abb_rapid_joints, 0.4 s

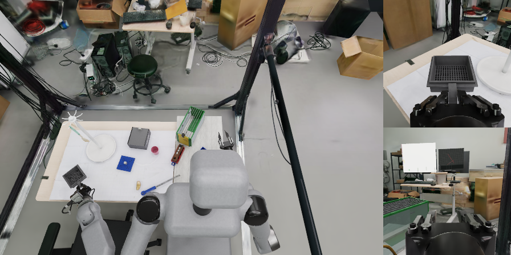R joints -84 71 21 118 13 -7 4, 496 -148 166, 97 24 -9, 24 -97 0, 40. L joints 128 -69 -90 -116 -69 25 -11, 158 708 141, 59 58 -56, 71 -71 1, 16. Camera -105 30 1365, 47 1 -88, 1 -100 -1
T_ROB_R: MoveAbsJ [-83.9,70.7,20.7,118.4,13.2,-6.9,3.5], vmax, fine, tool0;
T_ROB_R: g_MoveTo 39.7;
T_ROB_L: MoveAbsJ [128.5,-68.7,-89.9,-116.1,-69.0,25.0,-10.8], vmax, fine, tool0;
T_ROB_L: g_MoveTo 16.0;

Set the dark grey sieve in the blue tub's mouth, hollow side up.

T_ROB_R: g_MoveTo 40.4;
T_ROB_L: MoveAbsJ [128.4,-67.6,-88.9,-116.7,-68.2,24.3,-10.3], vmax, fine, tool0;
T_ROB_L: g_MoveTo 0.0;
